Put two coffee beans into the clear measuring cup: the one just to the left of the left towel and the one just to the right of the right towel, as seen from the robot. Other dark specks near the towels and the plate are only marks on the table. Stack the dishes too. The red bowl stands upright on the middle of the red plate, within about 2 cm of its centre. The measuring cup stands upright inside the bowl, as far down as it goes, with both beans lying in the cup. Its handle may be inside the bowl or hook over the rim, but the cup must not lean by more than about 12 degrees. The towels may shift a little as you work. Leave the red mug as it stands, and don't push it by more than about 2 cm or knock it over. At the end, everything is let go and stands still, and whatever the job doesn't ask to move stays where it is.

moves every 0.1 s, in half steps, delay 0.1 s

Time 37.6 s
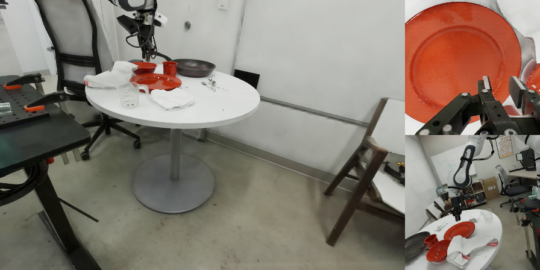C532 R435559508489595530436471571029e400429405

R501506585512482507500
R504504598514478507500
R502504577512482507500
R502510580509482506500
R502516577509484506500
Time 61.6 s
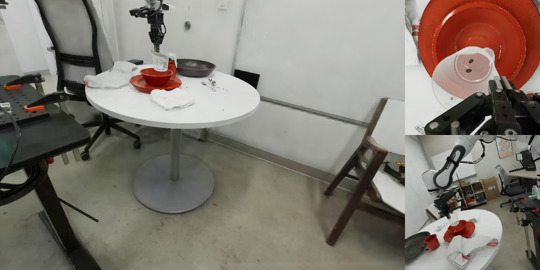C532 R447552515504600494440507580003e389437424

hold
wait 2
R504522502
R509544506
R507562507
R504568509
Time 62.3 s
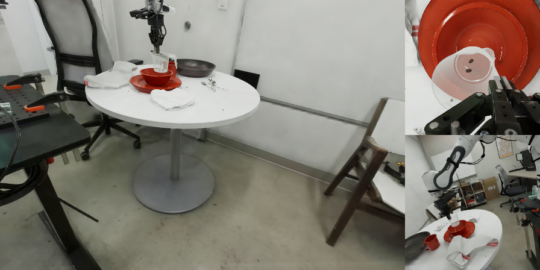C532 R447554515504600494440507580003e390438425

R502564511
R499552510
R498538508
R498528508505502497497
R497522507505502497497
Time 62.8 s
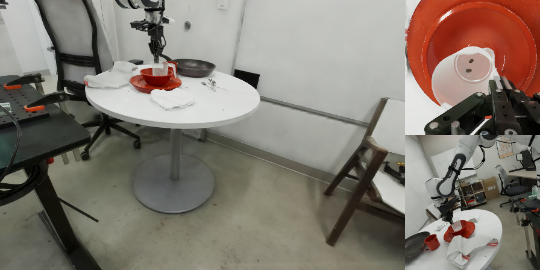C532 R446565514503600493439507579003e391443427

R499516506505502497497
R498516504
R497518502
R496520500
R496518500
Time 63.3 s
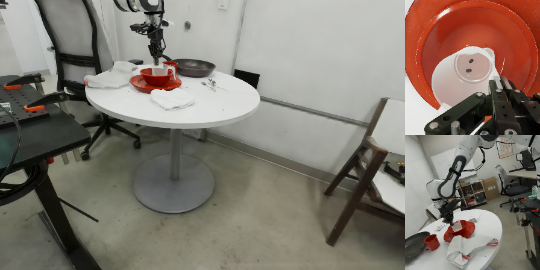C532 R446568515503600494439507579003e391445428

R497512499
R497508499
R497508499
R497508499
R497508499
R496508498
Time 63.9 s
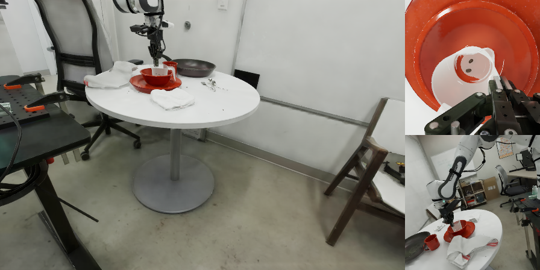C532 R446568515503600494439507579003e391445428

R495508496
R495508496
R498502497502502499525
R499498498502502499525
R499496498502502499523
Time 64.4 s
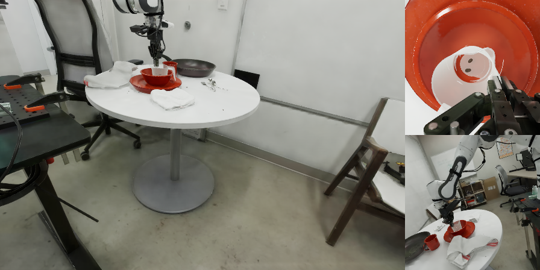C532 R446569515504600495440506579010e391445428

R499494498502502499514
R499484498500502500505
R498476497
R498450497
R498422497
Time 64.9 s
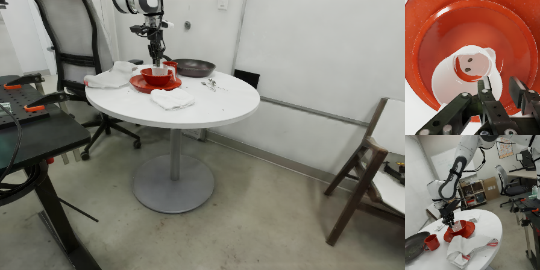C532 R446568516504600495440506579029e391444428

R496394493
R491376489
R487372487497500502540
R483376485497500502540
R482392483497498502540
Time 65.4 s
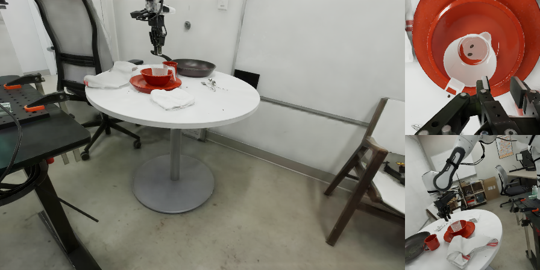C532 R448549518506600496441506580040e389437425

R481408481498498504540
R483440480496498505539
R483466480496498505530
R484484482496498505522
R485492484496498505513
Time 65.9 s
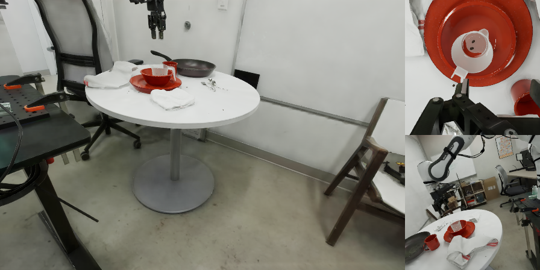C532 R447539517506600496441507581079e386432422

R485492484498498504500
R486490485
R487490487
R491490489
R496492493
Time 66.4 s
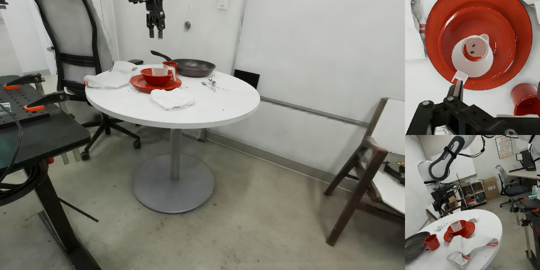C532 R446538516505600495441507580088e386431422

R500496496
hold
hold
R502504503
R500502504
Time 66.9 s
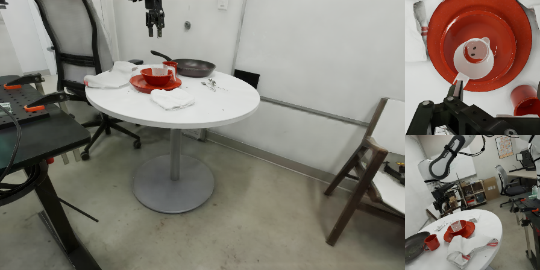C532 R445538515504600495440506580088e386429420

R500502504
R502502503
R502502503
R502502503
R502502503
R502502503
R502502503
R502502503
R502502503
R502502503
R502502503
R502502503
R502502503
R502502503
R502502503
R502502503
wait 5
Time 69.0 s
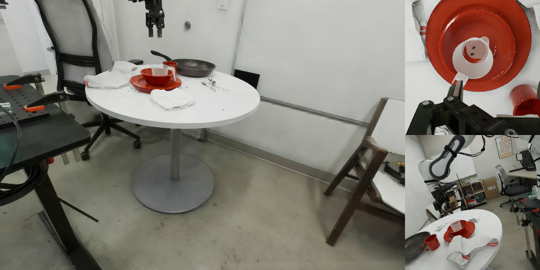C532 R445538515504600495440506580088e386430421

done
